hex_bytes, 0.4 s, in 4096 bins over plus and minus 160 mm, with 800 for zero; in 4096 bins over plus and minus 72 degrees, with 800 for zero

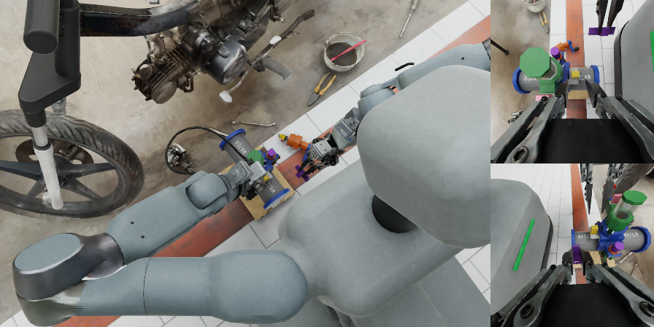R 163 1112 259, -57 71 -42, -59 2 81, 14. L 40 1112 239, 44 85 30, 58 -2 -81, 32. Camera 1376, 0 97 25, 100 0 0

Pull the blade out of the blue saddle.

800800800800800800FFF7F980881D7FC7EA80AADA
